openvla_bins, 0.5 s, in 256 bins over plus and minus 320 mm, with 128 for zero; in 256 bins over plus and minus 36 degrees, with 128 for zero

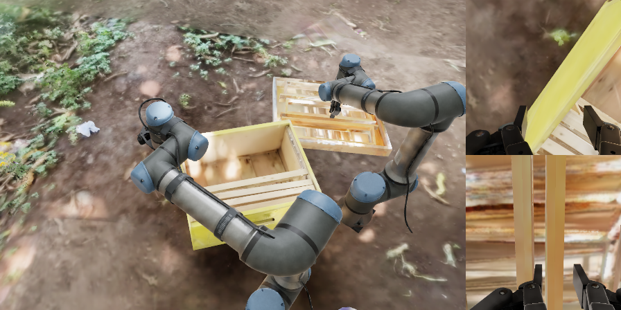R 481 -201 1699, -3 63 78, -9 77 -63, 32. L -218 61 1218, -5 57 82, 67 -59 45, 57. Camera 1349, 0 -61 -79

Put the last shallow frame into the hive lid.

128 87 93 128 131 126 162 128 128 128 128 128 128 163
